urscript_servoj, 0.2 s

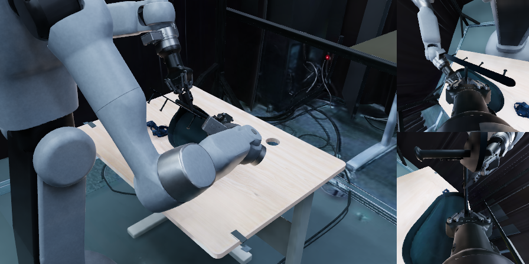R joints -56 50 -8 81 -19 35 -20, 486 -80 156, 45 85 -29, 66 -10 75, 15. L joints 28 -61 21 -95 21 -20 75, 406 -69 222, -9 -59 -80, -36 77 -53, 12. Camera -279 -893 816, 56 64 -53, 75 -66 0
servoj([-0.9700, 0.8678, -0.1340, 1.4054, -0.3238, 0.6023, -0.3437]) # right
rq_move(217) # right
servoj([0.4970, -1.0680, 0.3662, -1.6666, 0.3663, -0.3536, 1.3124]) # left
rq_move(226) # left

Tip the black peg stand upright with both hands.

servoj([-0.9189, 0.8844, -0.1716, 1.3729, -0.1759, 0.5831, -0.5007]) # right
rq_move(255) # right
servoj([0.4608, -1.0819, 0.3683, -1.5795, 0.2504, -0.3163, 1.3824]) # left
rq_move(255) # left
